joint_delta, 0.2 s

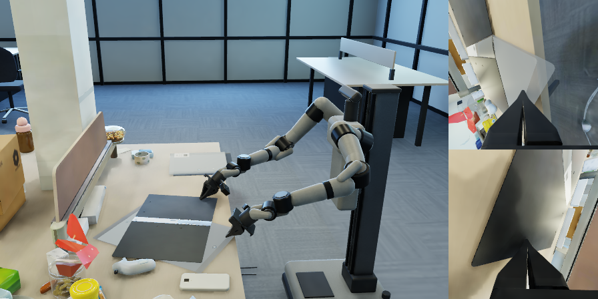R joints -36 1 -42 -75 -59 17 -43, 696 92 13, 68 34 -65, 59 27 76, 0. L joints -27 71 -26 -89 -21 -16 -32, 602 402 12, 66 -18 -73, -71 19 -68, 0. Torso joints 449. Base. Camera 698 1728 834, -6 -94 -34, -100 6 0

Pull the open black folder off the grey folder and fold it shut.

R505507489487502511488500 L501500497500502499492500 B500500500
